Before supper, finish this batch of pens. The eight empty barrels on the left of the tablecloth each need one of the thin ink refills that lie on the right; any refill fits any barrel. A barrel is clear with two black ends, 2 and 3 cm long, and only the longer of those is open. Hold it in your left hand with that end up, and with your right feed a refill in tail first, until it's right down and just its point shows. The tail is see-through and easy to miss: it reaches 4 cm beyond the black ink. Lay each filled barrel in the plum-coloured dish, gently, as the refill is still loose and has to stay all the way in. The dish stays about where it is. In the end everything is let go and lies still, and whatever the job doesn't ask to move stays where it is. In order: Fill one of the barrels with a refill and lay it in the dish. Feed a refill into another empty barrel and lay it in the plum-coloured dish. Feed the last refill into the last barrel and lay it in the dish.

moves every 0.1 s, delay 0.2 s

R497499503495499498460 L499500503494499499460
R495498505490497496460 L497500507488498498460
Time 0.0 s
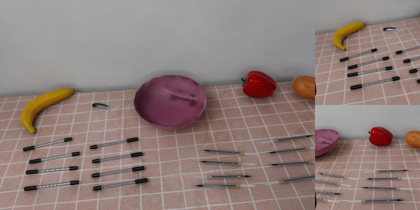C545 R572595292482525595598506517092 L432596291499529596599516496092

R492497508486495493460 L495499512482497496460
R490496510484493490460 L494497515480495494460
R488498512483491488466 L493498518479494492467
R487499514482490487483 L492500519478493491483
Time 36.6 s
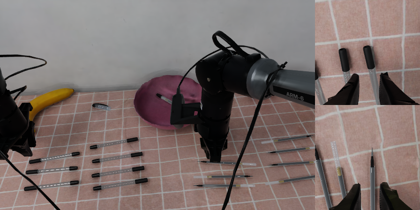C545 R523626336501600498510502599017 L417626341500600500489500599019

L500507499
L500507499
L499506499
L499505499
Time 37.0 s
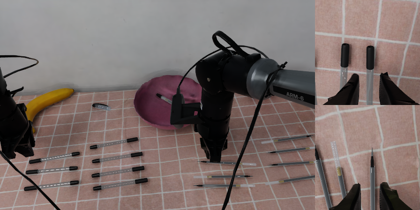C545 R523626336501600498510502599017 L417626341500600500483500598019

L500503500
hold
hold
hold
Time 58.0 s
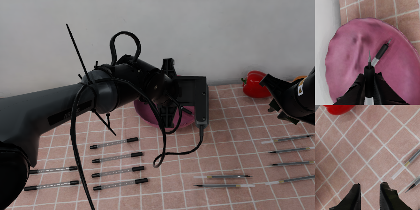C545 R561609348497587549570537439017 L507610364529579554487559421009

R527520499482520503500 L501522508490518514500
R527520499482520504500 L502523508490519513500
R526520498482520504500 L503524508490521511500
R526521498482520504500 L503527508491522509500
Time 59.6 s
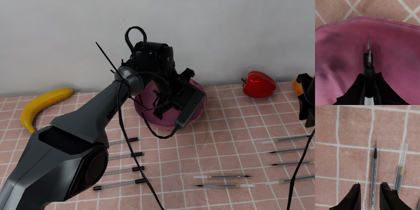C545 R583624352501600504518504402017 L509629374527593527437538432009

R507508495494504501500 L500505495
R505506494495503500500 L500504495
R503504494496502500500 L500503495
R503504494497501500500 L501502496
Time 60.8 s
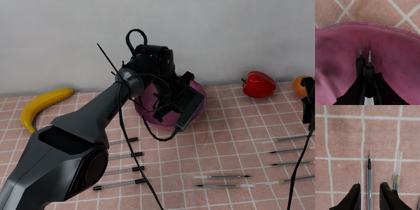C545 R585626351500600499513499401017 L509631373526593525436536432009

hold
hold
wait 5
L500500500500500500514
L501500500500500500511
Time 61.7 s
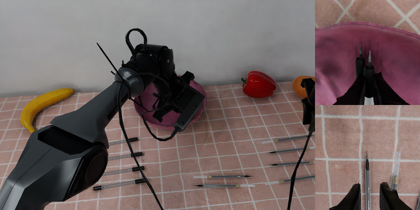C545 R585626351500600498513498401017 L509631373526593525436536432009

L501500500500500500505
hold
hold
hold
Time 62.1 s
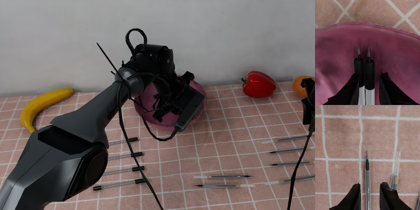C545 R585626351500600498513498401017 L509631373526593524436536432019

L499493500
L498485499
L494475497500495499500
L491466496500491497500
L482467492497484497500
L473473490495479498500
L466483488493475500500
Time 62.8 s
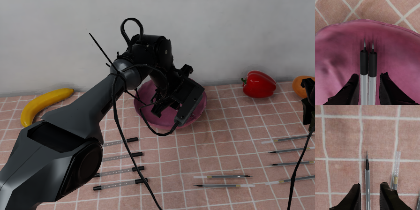C545 R585626351500600498513498401017 L507621370526593525442536427019

L462489488492475501500
L460494487491475501500
L459498485491475502500
L459504484490475502500
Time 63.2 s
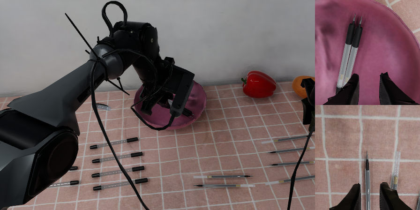C545 R585626351500600498513498401017 L496615366520595523464529411019

L460507484490476503500
L462512485490476503500
L466515486491478504500
L475512490493484503500
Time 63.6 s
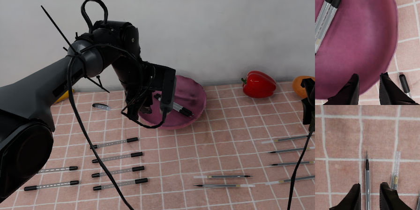C545 R585626351500600498513498401017 L484616361513598517488519402019

L481514492494486503500
L484514493495487503500
L485515494495488503500
L487514495495489503500
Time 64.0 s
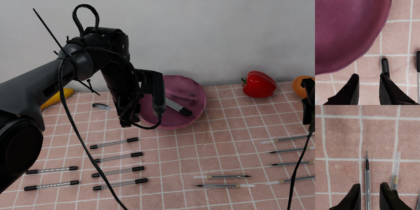C545 R585626351500600498513498401017 L478620358508599512505512401019

L489512496496492503500
L491514496496494503500
L493516496496496503500
L493518496496497503500
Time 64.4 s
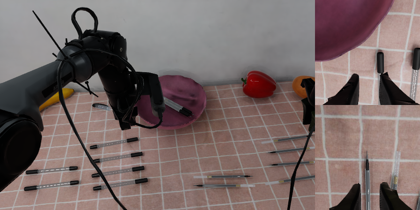C545 R585626351500600498513498401017 L476622357506599510514509401019

L493519496496497503500
L493519497496497503500
L494515497497498502500
L494512498498498502500
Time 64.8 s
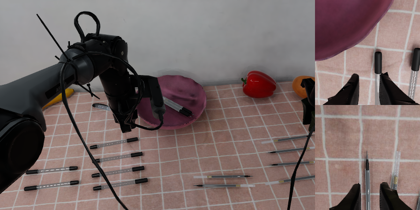C545 R585626351500600498513498401017 L475624356505600508516507402019

L495509499
L495509499
L495509499
L495509499
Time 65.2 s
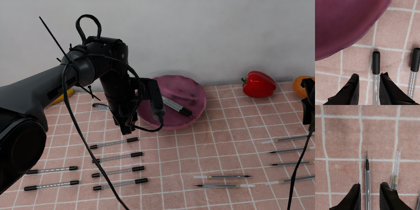C545 R585626351500600498513498401017 L475625356504600507517506402019

L496507498
L498505499
L499502500
hold
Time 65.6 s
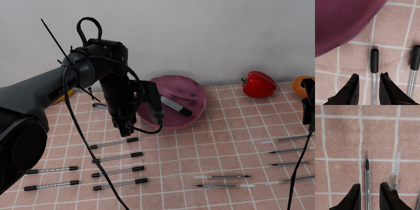C545 R585626351500600498513498401017 L473627355502600506518505402019

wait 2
R499509500 L501509499498501501500
R498516499 L501516497496501501500
R497520500 L501519497496501501500
R497519503 L501513498497502501500
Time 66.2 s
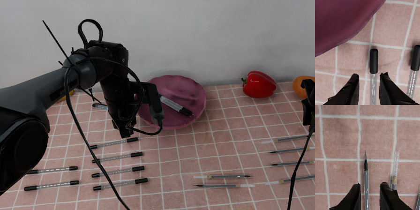C545 R585628350500600497513497401017 L473630355502600504518503402019

R497517504 L502509499
R498515504 L503507501499501500500
R498514504 L503507501
R499513504 L503507501499501500500
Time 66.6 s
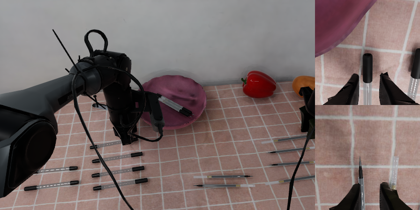C545 R585632349500600497512497401017 L473635354500600500518500402019

R499511504 L503504502
R499511504 L503504502499502500500
R499511503 L504503503
R499510503 L504501503
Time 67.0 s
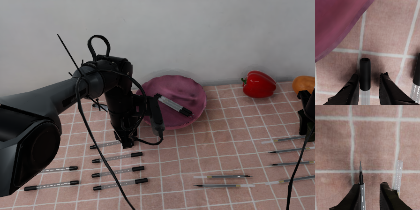C545 R585635350500600497512497401017 L472638353500600498518498402019

R499507503 L503501502
R499505503 L503501501
R499505503 L503501500
R498505503 L503501500
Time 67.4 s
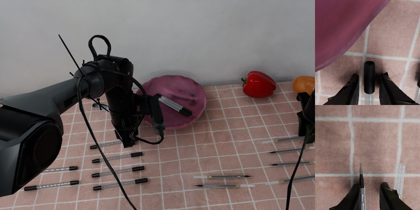C545 R585636350500600497512497401017 L473638354500600499518499402019

R499505503 L503501500
R499504502 L502501501
R499502501
R499502501
hold
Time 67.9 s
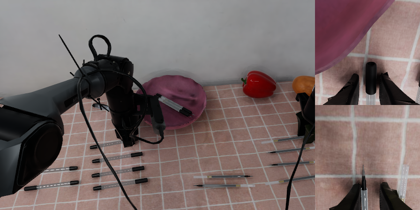C545 R584637350500600498512498401017 L473638355500600499517499401019

hold
hold
hold
R500501500500501500483 L500501499500500500480
R500501499500501500483 L500501499500500500480
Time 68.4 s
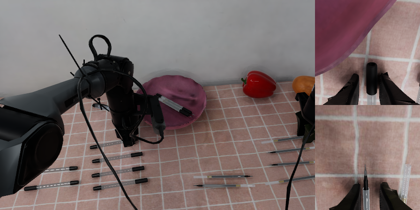C545 R584637351500600498512498401017 L473638355500600499517499401019

R500501497 L500501499500500500492
R501501496 L500501499500500500492
R501501496 L500501499500500500492
R500501496
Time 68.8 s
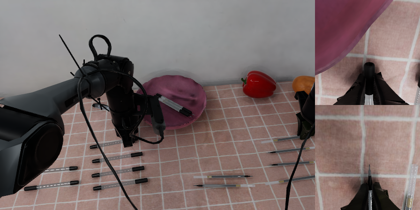C545 R584637352500600501512501401004 L473638354500600499517499401008

R500494496 L501491498503498500492
R500487496 L503481498506497499492
R496474498504497499497 L506474496511496499492
R491461503512494497497 L510467497515494498492
R485452509519490495497 L513464501518493496492
R483451515524487494497 L513464503519493495492
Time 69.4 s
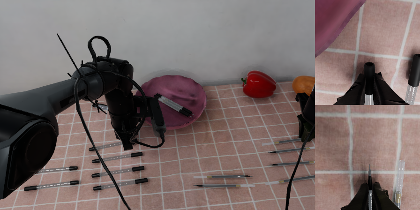C545 R583633348500600499513499401004 L474635351500600505520505402008

R483454516526486493497 L512467502519493494492
R483456516526485493497 L511469502518493493492
R482458516526485494497 L511470502518493492492
R481458516526485495497 L512469502518493491492
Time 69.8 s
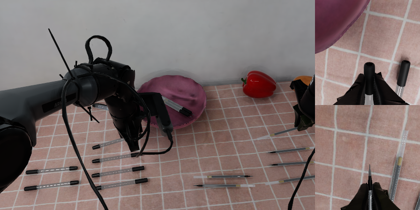C545 R576622349504598521528519406004 L477628350504597523527521406008

R480457516526485495497 L513469501517494490492
R479456516526484496497 L513469501517495489492
R478455516526484496497 L513469501517495488492
R477455516526483497497 L514469501516495487492
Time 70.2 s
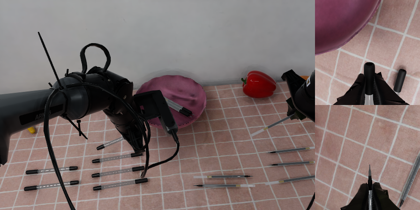C545 R570613351504590543543538418004 L481623349510592538535533412008

R475453515526483498497 L515469501515496486492
R474452515526483498497 L515468501515496485492
R473451514526483498497 L515468500514497484492
R471450513526482499497 L515469500514497483492
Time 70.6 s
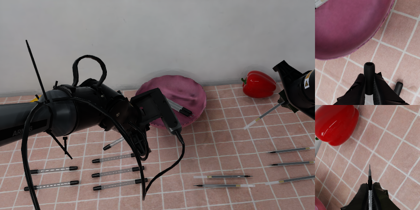C545 R563604354497578562555553436004 L484618348519584551544539419008

R470450512526482500497 L515469500513498483492
R469449512527482500497 L515469500512498482492
R468449511527482500497 L516469499511499482492
R467448510526482501497 L516469499510499481492
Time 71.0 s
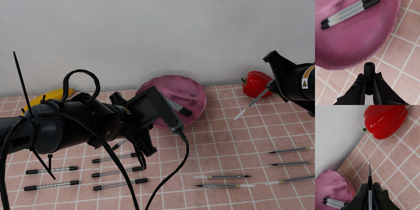C545 R554594356485563576565565460004 L488613347530573561552541425008

R466448508526482501497 L516469499509499480492
R466448507526481501497 L515470499508499480492
R466448506526480501497 L515470499508501480492
R466449505525480502497 L514471499507501480492
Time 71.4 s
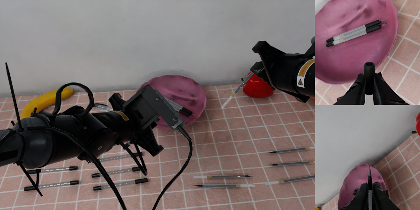C545 R545584359469544584568572487004 L492608346541562567560536429008

R466452504525480502497 L513471499506501480492
R468454505524481503497 L511471500506500480492
R470455505524480503497 L510472501505501480492
R471455504524480503497 L509473501504501479492
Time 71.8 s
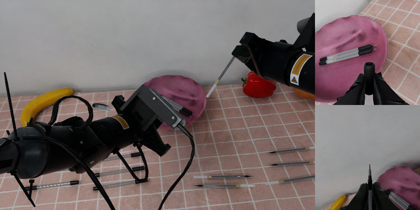C545 R534575361451526583566573516004 L497605345553550568565527429008

R473459503524479503497 L509475501503502479492
R475462501523479503497 L509478501502502480492
R478467500521480503497 L509482501501503481492
R479471498518482503497 L508484501500503481492
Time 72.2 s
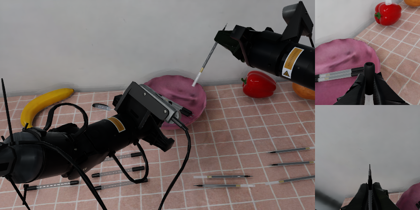C545 R526568363434508574557570543004 L500599344563536568569514429008

R483479495514488502497 L507486502499503483492
R488485492510493501497 L505487502499503486492
R492488491508496501497 L504488502500503488492
R493490492507497501497 L504488502500502490492
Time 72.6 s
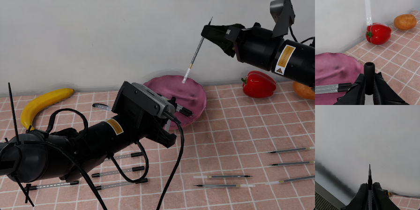C545 R521566363424500565549566557004 L503597344571526566568501427008

R495489493506498501497 L502489502501501493492
R495489494506499502497 L502490503501501495492
R495489494506499502497 L502490503501501495492
R494490493506498502497 L502490504501501495492
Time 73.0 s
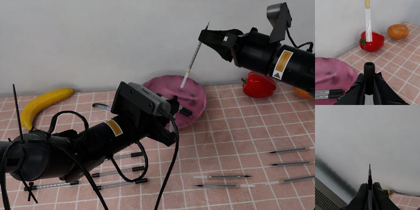C545 R520568362423500564549565558004 L504597344574521564567495426008

R495490493505498502497 L503489504501501495492
R496488495505498502497 L502488504502501496492
R497486496505499502497 L502487504502500497492
R498484497506499502497 L501487505503500497492
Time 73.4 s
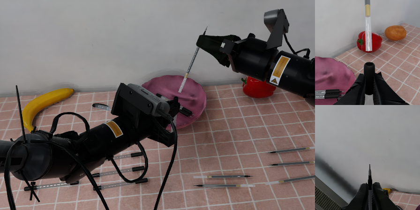C545 R518570360423500564549565558004 L504597344575521563566492425008

R498484497506499502497 L501487505503500498492
R498483497506499502497 L501487505503500498492
R498483497506498502497 L501487505503500498492
R498485497505499501497 L501489504
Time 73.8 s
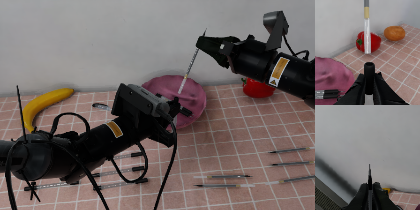C545 R518570360423499564549565559004 L505597344575520563565492425008

R499488498504499501497 L500492502
R500490500 L500494500
R500492500 L500496500
R500495500 L500496500
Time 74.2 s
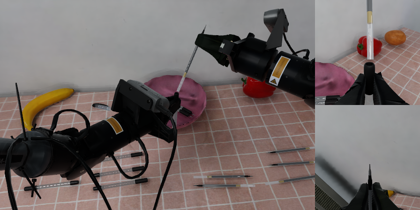C545 R518567360423496563547563561004 L505595345575518564565492425008

R500498500 L500496500
L500497500
hold
hold
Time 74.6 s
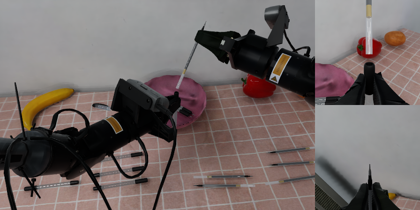C545 R518566360423495563547563562004 L505595346575518563565493425008

hold
R498503498
R497506496
R497506496
R498510496
R499512497
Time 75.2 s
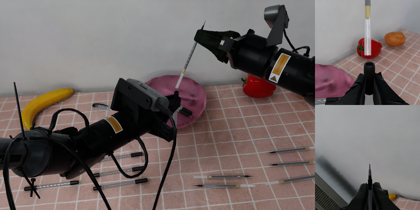C545 R517566359422494563547562563004 L505594346575518564565493425008

R500511498
R501510499
R502511501
R503511502
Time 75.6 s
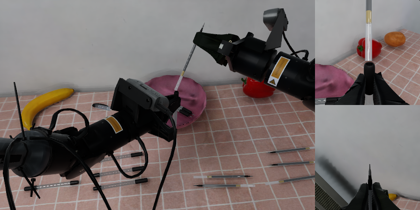C545 R517566358422494563546561564004 L505594346575518564565493425008

R504511503
R503511502
R503511502
R503510502
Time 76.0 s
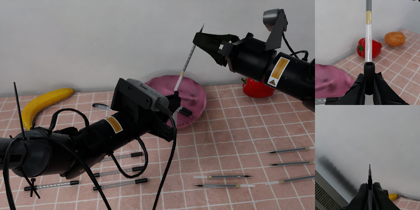C545 R517567358422493562546561564004 L505594346575518564565493425008

R502510502
R502510502
R502510502
R502509501
R502506500
R501506500
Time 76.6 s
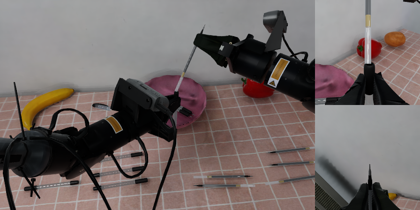C545 R517568359422494563546562563004 L505595346575518564565493425008

R500505500
R500503500
R500503500
R500503500
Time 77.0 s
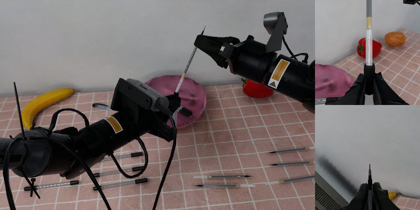C545 R517568359422494563546563563004 L505595346575518564565493425008

R500503500
R500502500
hold
R500502501
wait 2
R496498496504500495507 L500500500500500500507
R491495492509499490500
R487493489513499486500
R485493487515498484500
R484494486516498482500
R483496486516498482500
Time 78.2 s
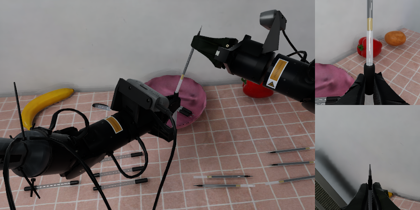C545 R515567356421496561551550570004 L505595346575518564565493425009

R483502486515499482500
R484507486514499484500
R488519488509500488500
R491526490505500493500
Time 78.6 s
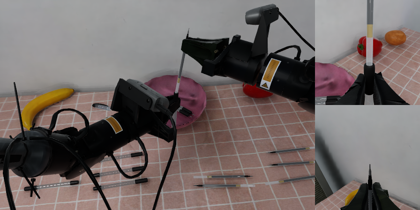C545 R509567352419501558557525578004 L505595345575518564565493425009

R496515495
R497513497
R498511497501501504500
R498511497501501504500
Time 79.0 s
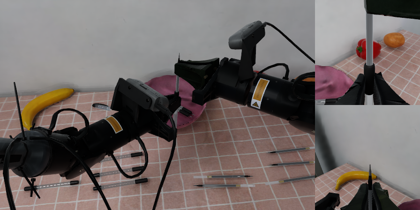C545 R507576348419507558558517580004 L505594345576517563565493424009

R498505498501500504500
R499502498501500504500
R499501498500500504500
R499500499500501505500
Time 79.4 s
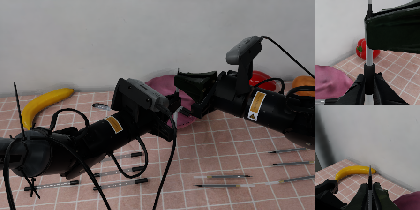C545 R507582347419507558558516580004 L505594345576517563565493424009

R498501499500501504500
R498501499500501504500
R498500498500500504500
R498499498500500505500
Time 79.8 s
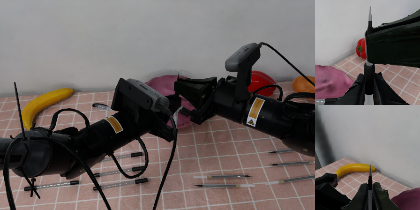C545 R506585347419507558558516580004 L505594345575517563565493424009

R499497499500500505500
R499496499500500504500
R499494500500500504500
R499493500500501504500
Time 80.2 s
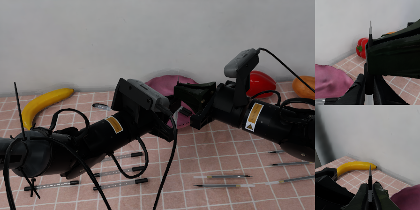C545 R506587346419507558558516580004 L505595345575518563565493424009

R499493500500501504500
R499493500500500504500
R499493500500500504500
R499494500500500503500
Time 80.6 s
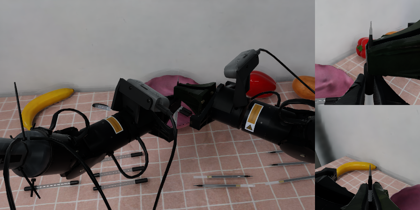C545 R506587346419506558558517579004 L505595345575518563565493424009

R499494500
R499495500
R500495500
R500495500
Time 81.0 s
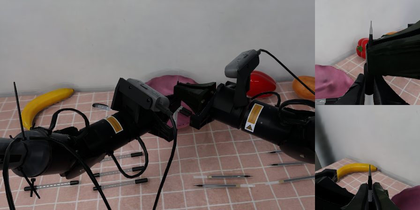C545 R506586346419505558558518579004 L505594345575517563565493424009

R500496500
R500496500
R500496500
R499497500
R499497500
R500497500
R500497500
R500497500
R499498500
R499498500
R500498500
R500498500
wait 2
R500498500501500500514
R500499500501500500514
R500501500500500499508
R501507501
R501508501
